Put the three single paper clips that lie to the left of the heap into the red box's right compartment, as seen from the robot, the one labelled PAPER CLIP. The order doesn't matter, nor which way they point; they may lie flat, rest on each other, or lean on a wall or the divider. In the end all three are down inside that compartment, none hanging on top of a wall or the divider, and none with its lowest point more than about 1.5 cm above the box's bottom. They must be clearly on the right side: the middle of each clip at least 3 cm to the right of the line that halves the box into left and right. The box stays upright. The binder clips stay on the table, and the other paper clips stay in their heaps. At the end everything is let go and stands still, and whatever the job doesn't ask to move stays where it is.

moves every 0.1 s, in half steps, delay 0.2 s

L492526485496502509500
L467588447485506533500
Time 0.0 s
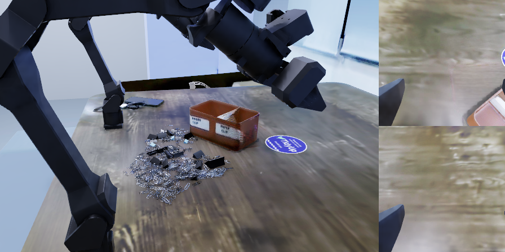C523 R549539367577562516519501402087 L519542521574565517521501402086

L426654408476510560500
L379684390476512579500
L347674399484512585500
L349632426493508576500
L394576461498504550500
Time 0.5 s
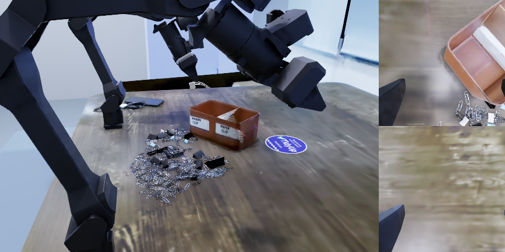C523 R549539367577562516519501402087 L501571503541591502515495401085

L455528488500502520500
L492504498
hold
hold
hold
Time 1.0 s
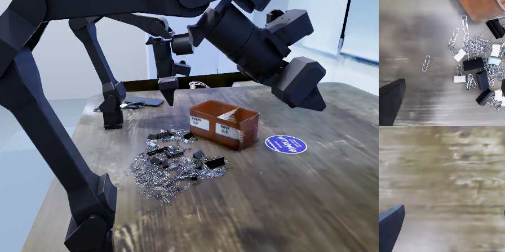C523 R549539367577562516519501402087 L484584496513599499514497401085

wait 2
L501506503500502500500
L501518507503510499500
L501536516503520499500
L502550523504528497500
L499558526504532497500
L495558524504534497500
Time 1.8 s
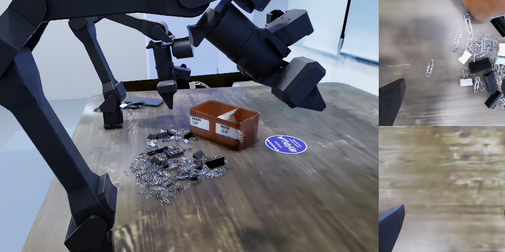C523 R549539367577562516519501402087 L484589498514599499505498400085

L493552523504530497500
L493544519504524497500
L497528512502516496500
L497512505501506498500
hold
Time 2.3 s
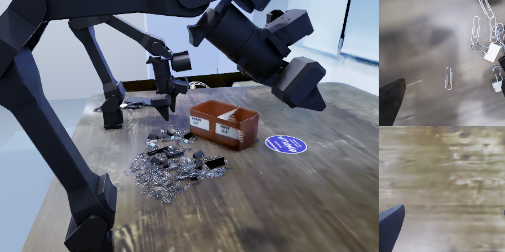C523 R549539367577562516519501402087 L483601503516599497480500402085

hold
hold
hold
L498504499499500502460
L500508500500500500460
L502508501500500500460
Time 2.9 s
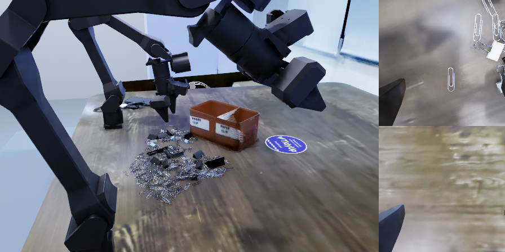C523 R549539367577562516519501402087 L483602504516599497478500402079

L500510500500500500469
L499508502500498500490
L500510500500498500495
L500508500
L500510500
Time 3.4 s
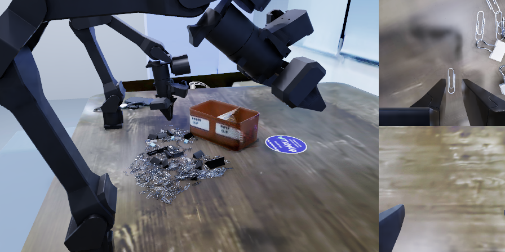C523 R549539367577562516519501402087 L483604504516599497478500402016

L499518502
L499528502
L500522500
L500512500
L500508500
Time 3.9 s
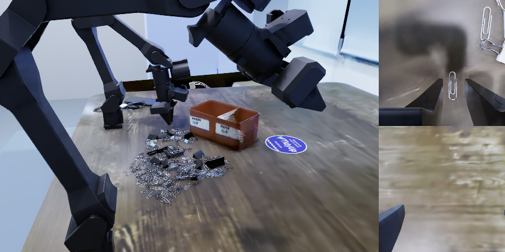C523 R549539367577562516519501402087 L483608504516599497479500402019

L500508500
L500504500
hold
L498502499500500500481
L498502499500500500481
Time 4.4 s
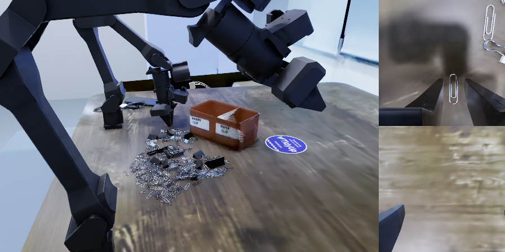C523 R549539367577562516519501402087 L483609504516599497479500402019

L498504499499500502494
hold
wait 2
L498490499
L498478499
L503468499
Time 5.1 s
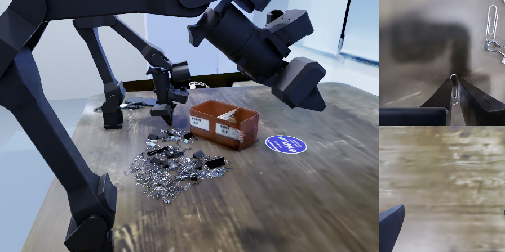C523 R549539367577562516519501402087 L483609504516599497479501402004

L502468501
L500474500
L500474500
L502472501
L502468501
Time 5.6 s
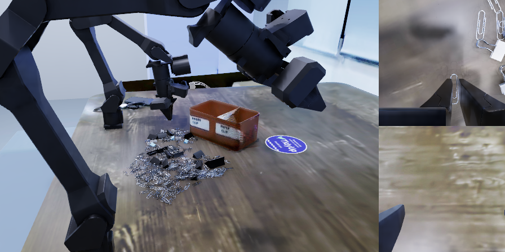C523 R549539367577562516519501402087 L483603504515599497479500402004

L502468501
L500468500
L502468501
L502468501
L502474501
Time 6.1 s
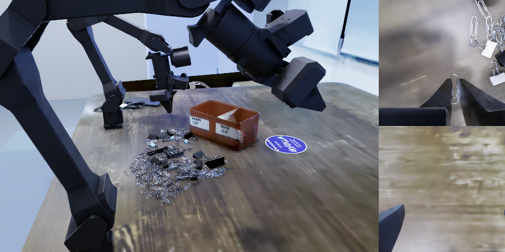C523 R549539367577562516519501402087 L483596504515599497479500402004

L500486500
L500494500
hold
hold
L504496500
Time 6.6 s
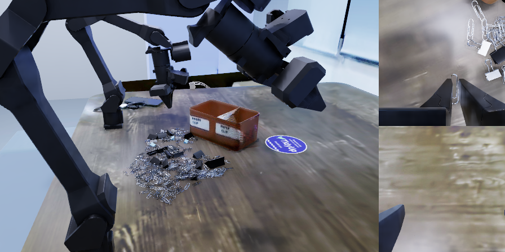C523 R549539367577562516519501402087 L483592504515599497479500402004

L514490498501504498496
L525478494502508501496
L538468489502510501496
L552462485503512499496
L562458481503514499496
L569454475503516499496
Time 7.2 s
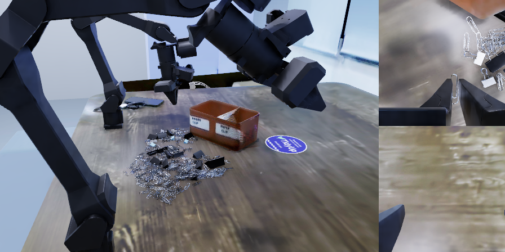C523 R549539367577562516519501402087 L489587502515599496474500403004

L574454471502518501496
L579456464502520501496
L584460458503520499496
L582466453504520500496
L580472447504520502496
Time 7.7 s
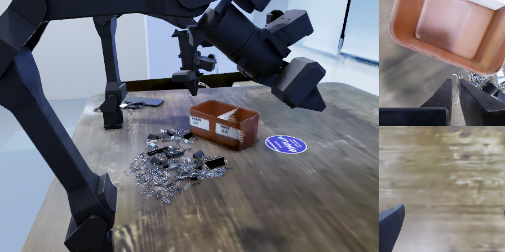C523 R549539367577562516519501402087 L507577495514599496460502408004

L576478443504522502496
L569484442503522499496
L563490441503520499496
L554496442503518499496
L548502445504516502496
